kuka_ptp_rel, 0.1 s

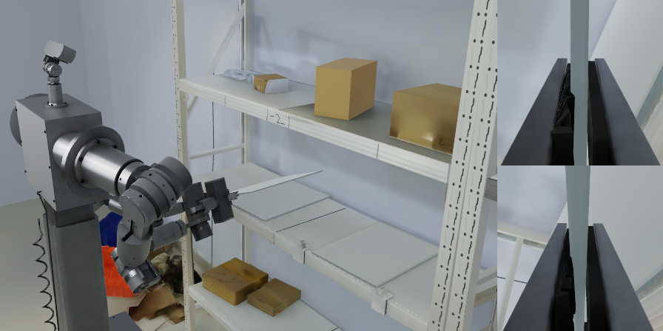R joints 110 -115 -73 -76 23 21 9, 656 -37 85, 89 43 -17, 1 -39 -92, 4. L joints 63 96 -37 -50 87 58 -39, 659 66 41, 99 -13 7, 1 -39 -92, 4. Torso joints 68. Base. Camera -505 -1735 961, 55 76 -34, 81 -59 0

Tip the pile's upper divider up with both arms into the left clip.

R: PTP_REL {A1 0.50, A2 -0.24, A3 -0.55, A4 -1.35, A5 -5.37, A6 1.45, A7 3.68}
R: GRIP(0.0)
L: PTP_REL {A1 -0.11, A2 0.16, A3 -0.12, A4 -0.12, A5 -0.07, A6 0.05, A7 -1.43}
L: GRIP(0.0)
